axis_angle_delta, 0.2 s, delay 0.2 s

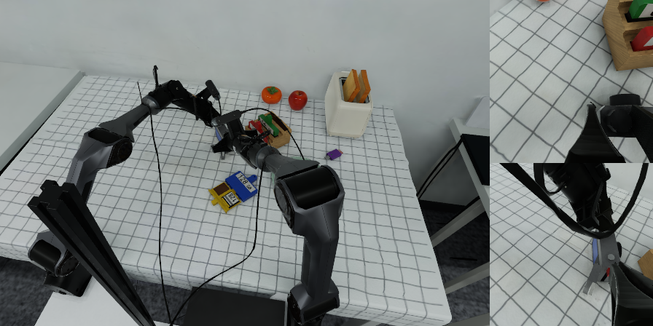R 439 -23 132, 70 48 -54, 59 -80 5, 0. L 561 36 84, 36 -54 -76, -84 -55 0, 37. Camera -158 -172 766, 61 9 -78, 16 -99 1

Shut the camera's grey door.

right position: -0.5 3.2 -1.6; rotation: -0.33 0.85 -0.42 8.6
left position: -0.1 -0.1 -0.2; rotation: 0.04 0.94 -0.33 0.6; gripper: 0.0
